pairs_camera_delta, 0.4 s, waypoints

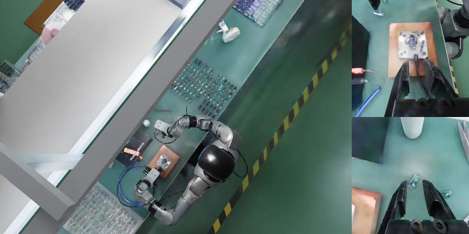R -68 76 1434, -41 2 91, 41 -89 20, 26. L -99 291 1366, 45 -44 78, 78 61 -11, 22. Camera 1460, 0 -15 -99

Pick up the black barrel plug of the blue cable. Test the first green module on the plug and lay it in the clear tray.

R: position x=-7 y=+0 z=+2 rotation rx=+2.5 ry=+4.6 rz=+14.6 grip=-1 | L: position x=+0 y=+0 z=+0 rotation rx=+0.0 ry=+0.0 rz=+0.1 grip=+1
